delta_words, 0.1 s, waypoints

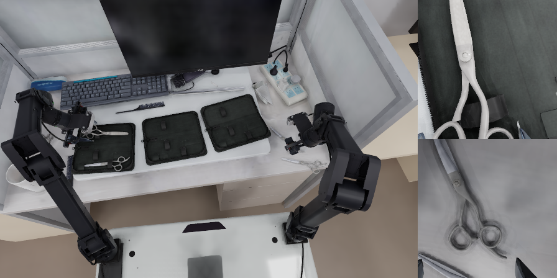R 327 861 413, -9 97 21, 94 1 35, 70. L -457 834 464, 48 87 11, -14 20 -97, 69. Camera 917, -1 89 46, 100 1 0

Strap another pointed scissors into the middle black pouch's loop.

R right 0 ccw 1 L right 4 up 10 tipright 1 open 1
